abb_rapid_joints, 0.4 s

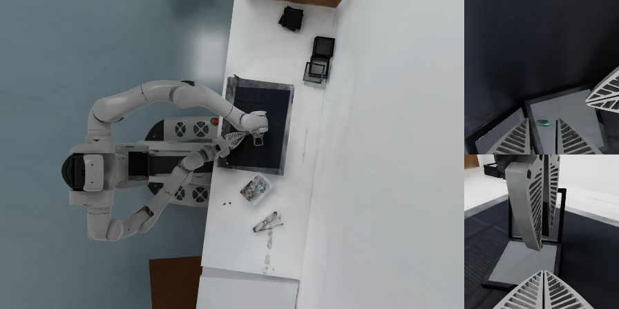R joints -75 -12 -48 -107 29 -41 -28, 553 156 24, 76 43 -49, 49 -87 0, 0. L joints -9 24 120 -61 -34 34 -62, 614 197 38, 1 0 -100, -100 -9 -1, 28. Camera 495 112 2003, 0 -3 -100, 100 1 0
T_ROB_R: MoveAbsJ [-75.3,-11.8,-48.3,-106.6,28.6,-40.5,-28.0], vmax, fine, tool0;
T_ROB_R: g_MoveTo 0.0;
T_ROB_L: MoveAbsJ [-9.3,24.4,119.7,-60.5,-34.2,33.7,-61.9], vmax, fine, tool0;
T_ROB_L: g_MoveTo 28.0;

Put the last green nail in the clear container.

T_ROB_R: g_MoveTo 0.1;
T_ROB_L: MoveAbsJ [-8.4,23.2,121.1,-57.6,-35.2,31.7,-62.0], vmax, fine, tool0;
T_ROB_L: g_MoveTo 28.6;
